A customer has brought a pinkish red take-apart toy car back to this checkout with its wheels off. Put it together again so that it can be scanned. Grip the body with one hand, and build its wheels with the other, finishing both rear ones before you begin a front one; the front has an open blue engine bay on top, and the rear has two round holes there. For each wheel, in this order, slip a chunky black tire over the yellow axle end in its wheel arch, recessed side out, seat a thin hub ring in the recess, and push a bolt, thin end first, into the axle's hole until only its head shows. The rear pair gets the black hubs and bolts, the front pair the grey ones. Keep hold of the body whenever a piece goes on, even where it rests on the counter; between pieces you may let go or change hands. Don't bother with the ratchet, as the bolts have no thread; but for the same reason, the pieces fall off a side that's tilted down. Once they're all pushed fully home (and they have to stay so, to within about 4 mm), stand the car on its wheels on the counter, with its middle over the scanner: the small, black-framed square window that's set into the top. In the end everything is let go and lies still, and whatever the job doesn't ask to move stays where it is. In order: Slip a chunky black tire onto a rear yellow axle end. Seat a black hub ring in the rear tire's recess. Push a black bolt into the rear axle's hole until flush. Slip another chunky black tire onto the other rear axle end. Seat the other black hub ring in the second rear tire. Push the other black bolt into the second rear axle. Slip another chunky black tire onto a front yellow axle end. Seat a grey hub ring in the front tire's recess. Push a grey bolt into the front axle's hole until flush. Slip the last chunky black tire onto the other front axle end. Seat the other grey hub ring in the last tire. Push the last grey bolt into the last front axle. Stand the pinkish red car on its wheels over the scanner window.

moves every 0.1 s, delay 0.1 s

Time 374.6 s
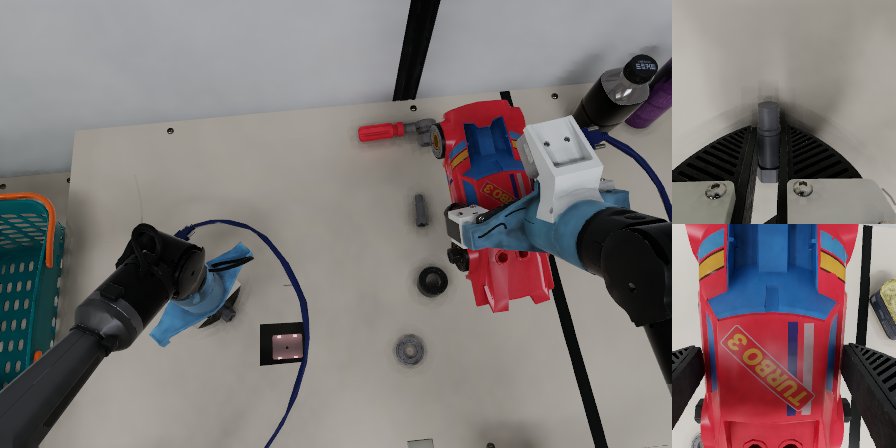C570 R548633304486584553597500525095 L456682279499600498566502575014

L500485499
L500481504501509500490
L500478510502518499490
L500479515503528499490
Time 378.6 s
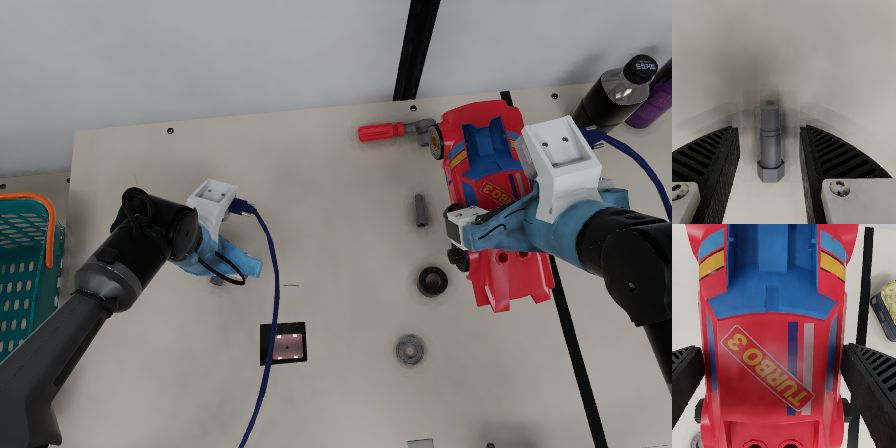C570 R547633303485584552596499529095 L455678295502600509595501470040

R476509488501484501490 L501483505519500494500
R472508486501481502490 L502486507523500493500
R469508485502479502490 L501488506527500492500
R467508484502477502490 L501489506530500491500
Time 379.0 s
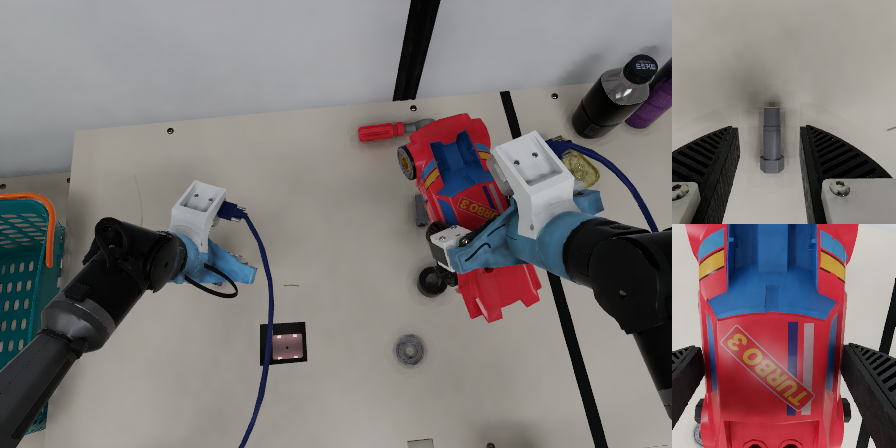C570 R539636300474584548589501546095 L455673296509594531595500470040

R465509483502477502490 L500486501532500490500
R465509483502477502490 L499483498533500489500
R465509483501477502490 L498483494530500490500
R466510483501477502490 L499485492526500491500
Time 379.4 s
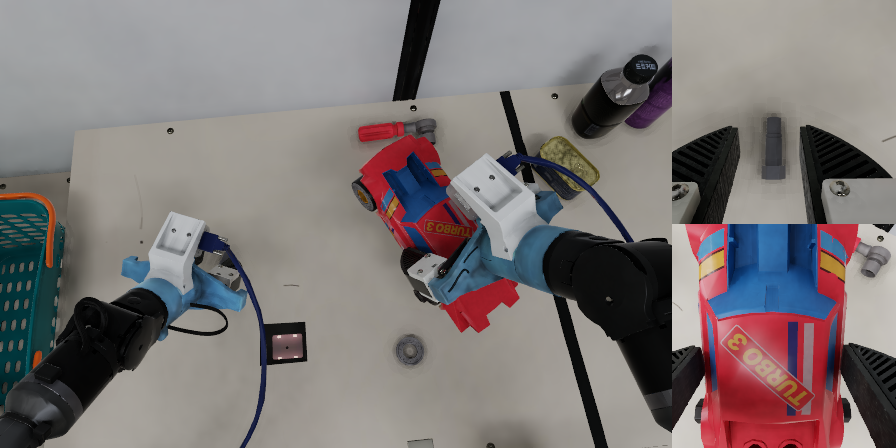C570 R529638295461582542574500567095 L455670295519577561595501470040

R470511485500480502490 L498490490522500493500
R475512486499484502490 L497494488519500494500
R485510489498490501490 L497503492510500497500
R491507492498495501490 L499511496502500499500
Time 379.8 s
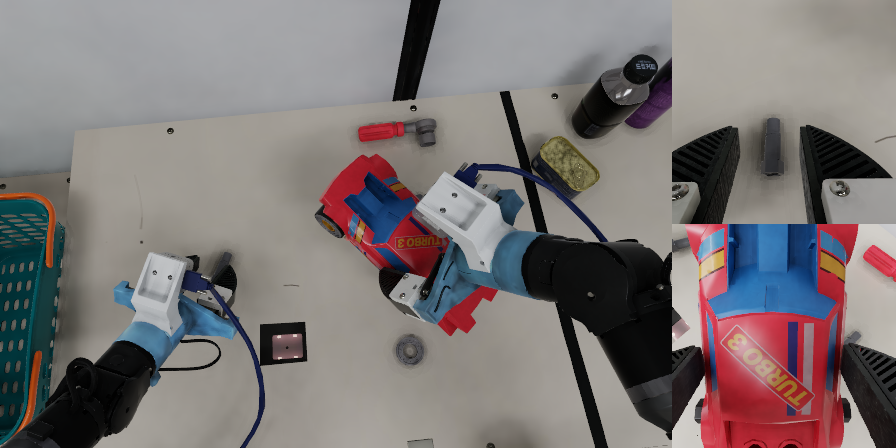C570 R521640292453581535560500580095 L454670291523563574595501470040

R495505494498498501490 L501508499
R496505494497499501490 L501507498
R497505494497499502490 L500503499
R497505494497499501490 L501502499
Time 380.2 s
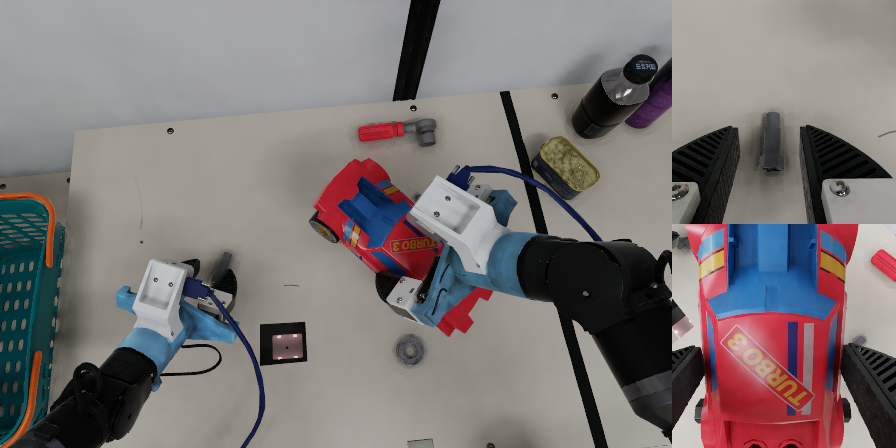C570 R521641292453581535559500581095 L454671291523563574595501470040

R497504495
R499503496
R499502497
R500501498
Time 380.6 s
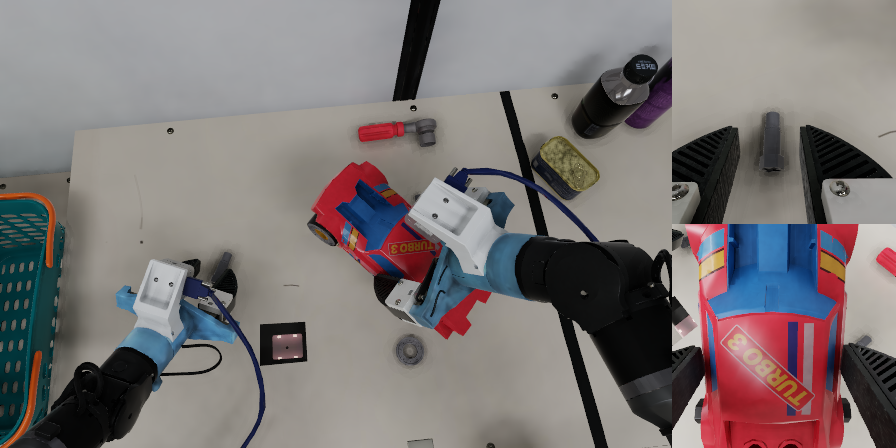C570 R520641291452581533559501581095 L454671292523563574595501470040

R500501499 L500501498
L500501498
L499501499
hold
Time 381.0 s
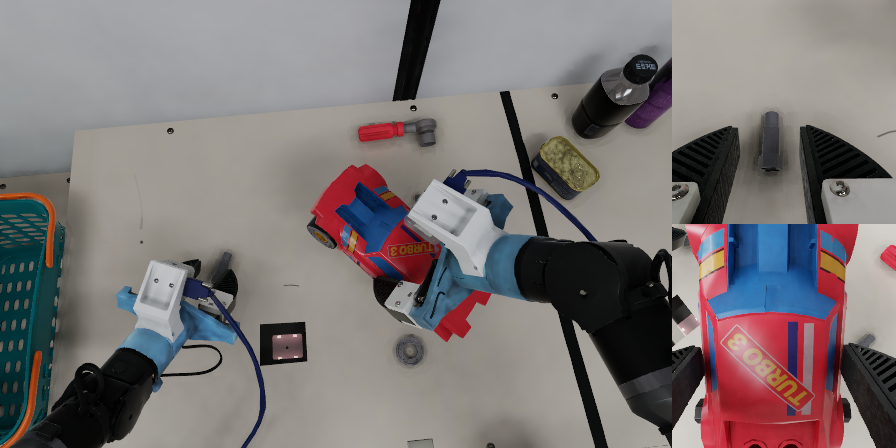C570 R520642291452582533558502581095 L454672291523563574595500470040

hold
L498509499
L497517499500501500500
L497521499
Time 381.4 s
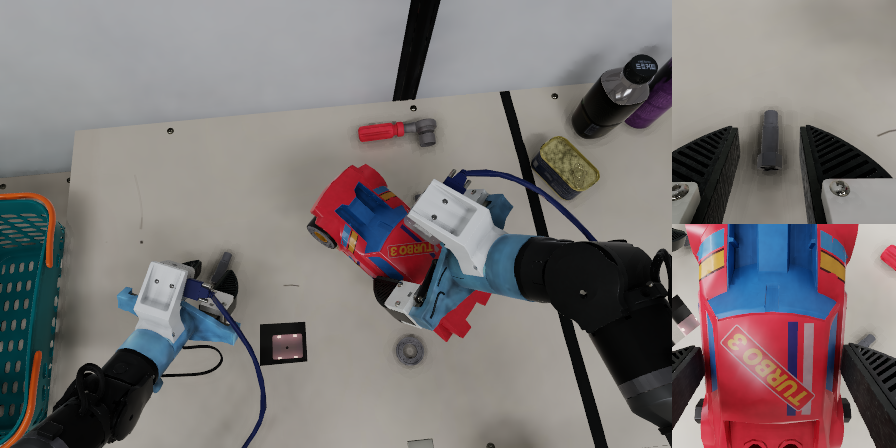C570 R520642291452582532558502581095 L454674291524563574595500470040

L498519499500501500500
L498513501
L498508501
L498504501
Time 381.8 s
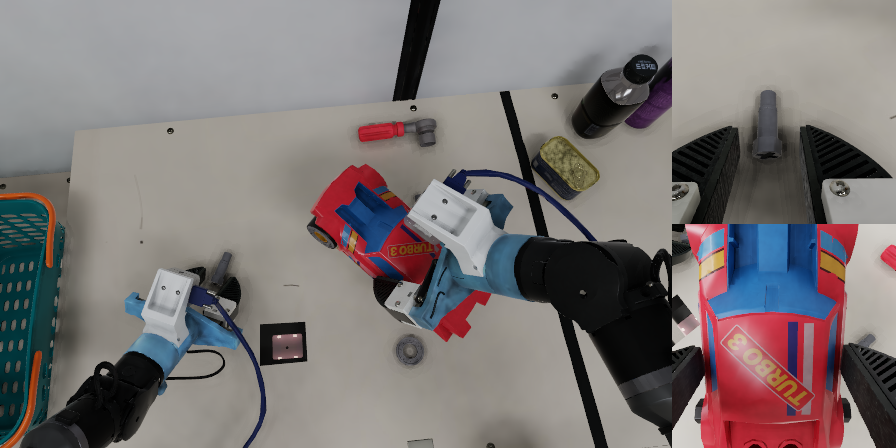C570 R520642291452582532558502581095 L454679290524564573595500468040

L499502501
L498501501
L498500501
hold
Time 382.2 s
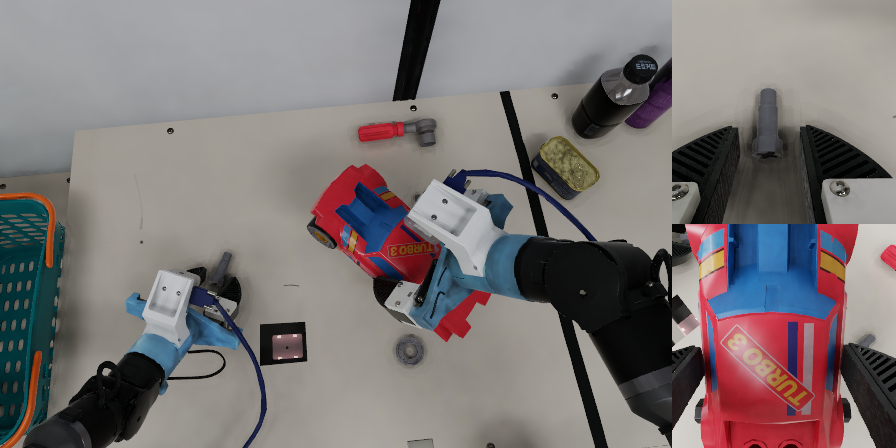C570 R520642291452582532558502581095 L454680290524563573595500469040

hold
hold
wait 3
L500500500500500500468
L500500500500500500468
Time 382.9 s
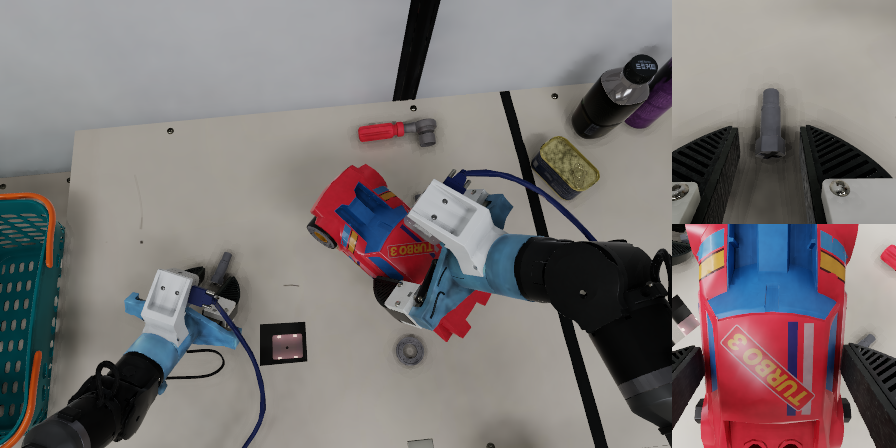C570 R520642291452582532558502581095 L453680291524563573595500469027

L500500500500500500481
L500500500500500500489
L500500500500501500489
L500500500500500500489
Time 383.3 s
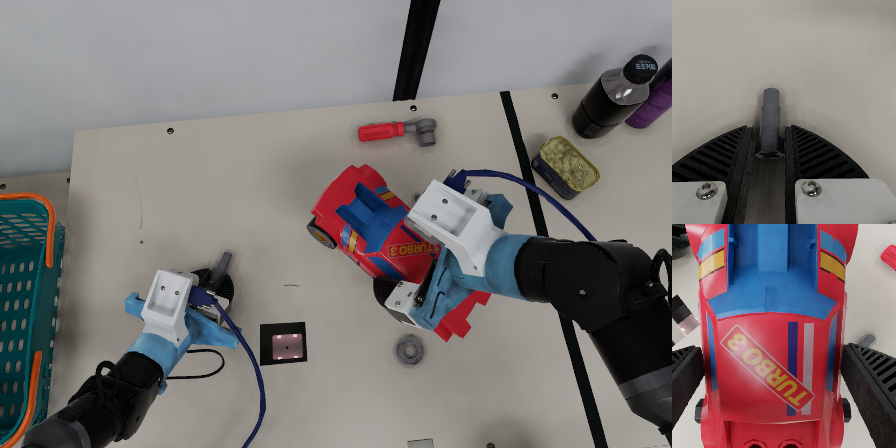C570 R520642291452582532558502581095 L453680291524563573595500469020

L501490500
L501481500501500500490
L511465494506504498490
L522452490511508496490
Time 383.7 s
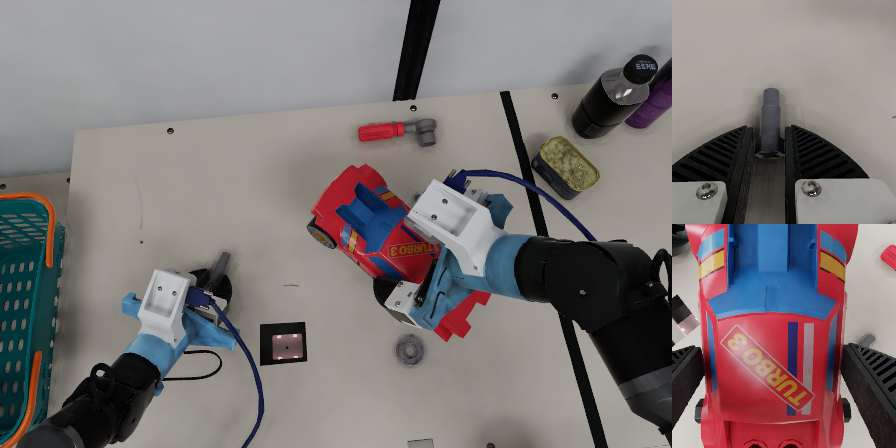C570 R520642291452582532558502581095 L453676290525562574595500468020

L532446482515512493490
L536448474515514493490
L539453471516515492490
L542455472518515491490
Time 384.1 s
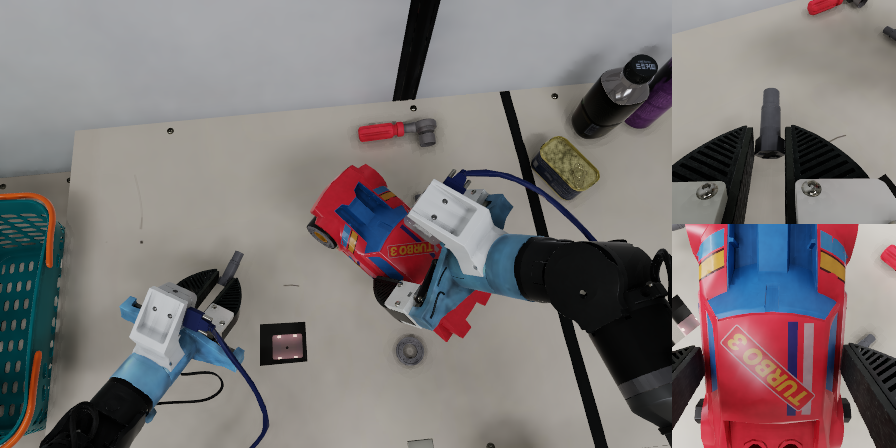C570 R520642291452582532558502581095 L464659284540547579589500455020

L542458475517514490490
L540460477517513491490
L535468492512509493490
L531477505508505496490
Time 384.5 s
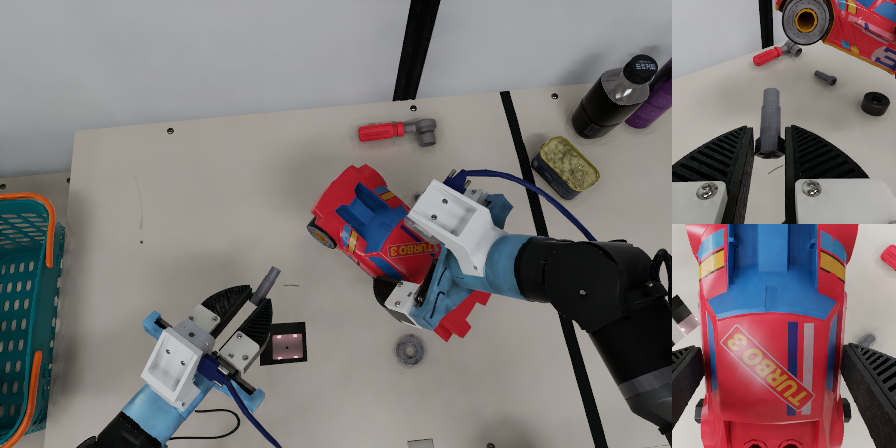C570 R520642291452582532558502581095 L478648277556529578581500442020

L520486509504502498490
L511490508503501498490
L505493504
L504493503
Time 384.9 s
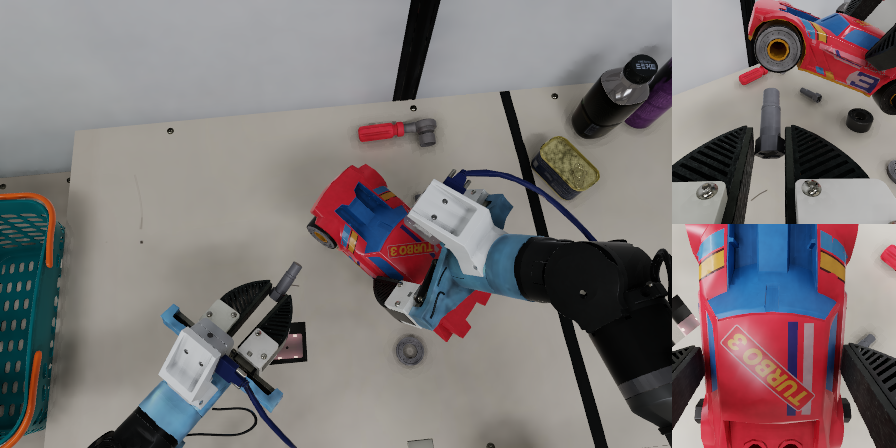C570 R520642291452582532558502581095 L482646278557527577580501440020

L503493502
L503494502
L502495502
L502496502
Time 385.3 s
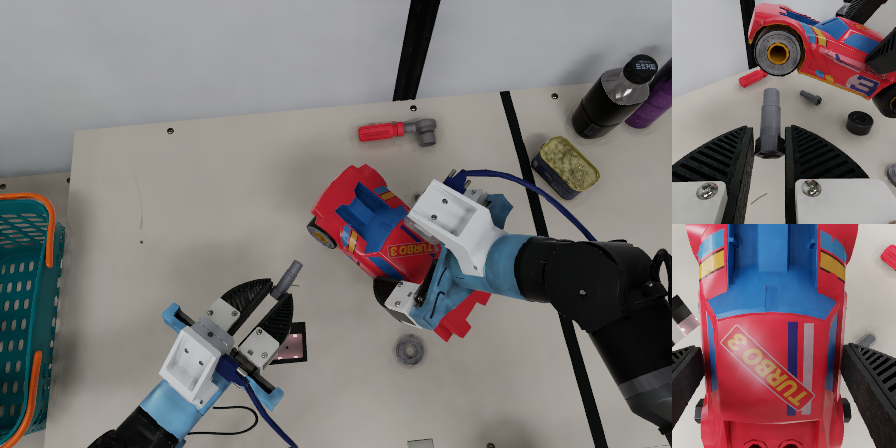C570 R520642291452582532558502581095 L482645279558526578580501440020

L501498501
hold
hold
hold
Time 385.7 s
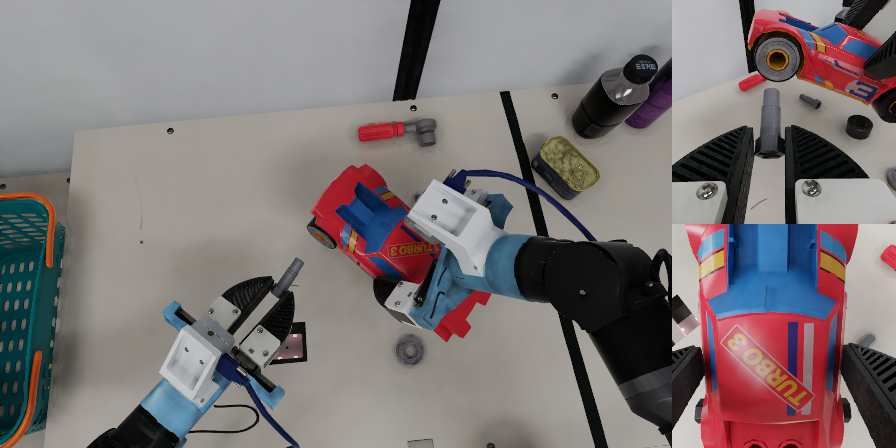C570 R520642291452582532558502581095 L483645279558525578580501440020

L502498501
L504496503
L505496504
L506498504
L505500504497499502490
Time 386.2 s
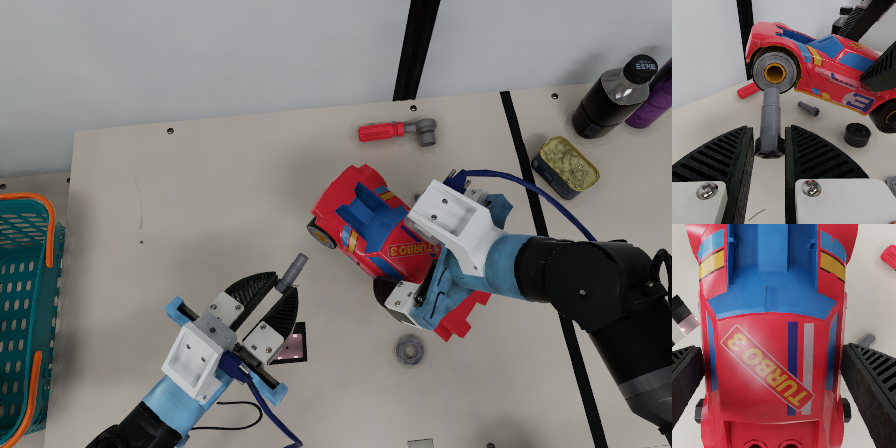C570 R520642291452582532558502581095 L485642280559523578580500440020

L505501504497499502490
L504501505497499502490
L504501504
L504503504
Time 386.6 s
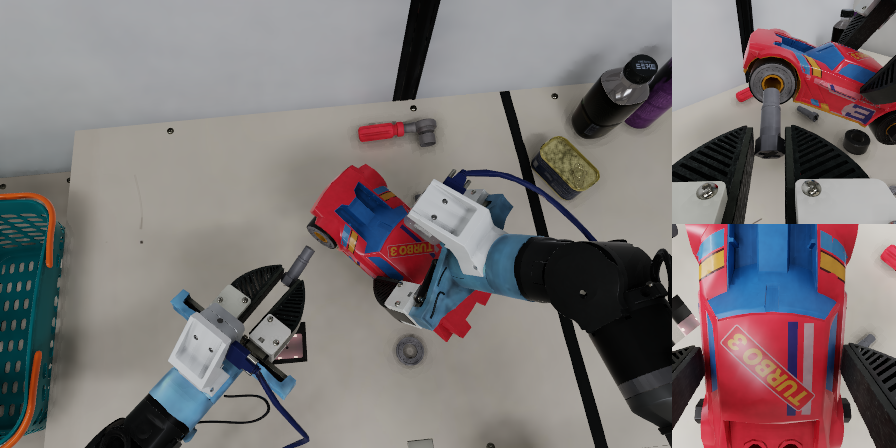C570 R520642291452582532558502581095 L487641282558524578580500440020

L503504503
L502505503
L502505502
L502505502
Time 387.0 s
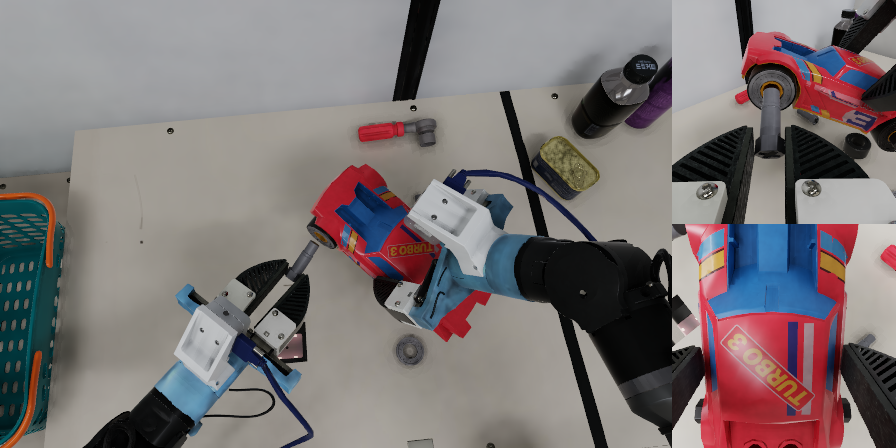C570 R520642291452582532558502581095 L488640284558524578580500440020

L501505502
L501505502
L501504502
L500504501
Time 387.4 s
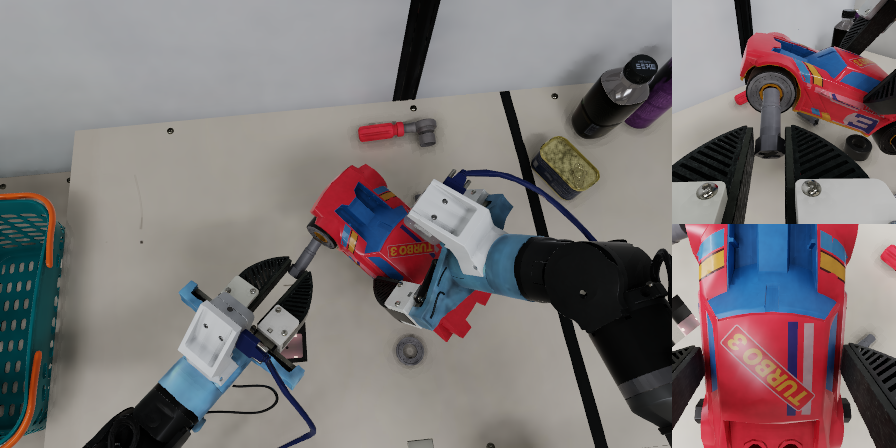C570 R520642291452582532558502581095 L489640284558524578580500440020

L499504500
L499505499
L499505499
L499505499
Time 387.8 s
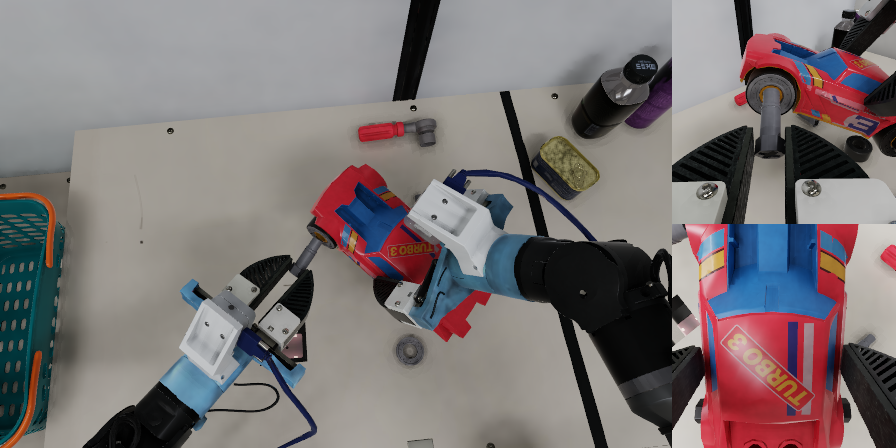C570 R520642291452582532558502581095 L489641285558525578580500440020

L499504499
L500502500
L500501500
hold
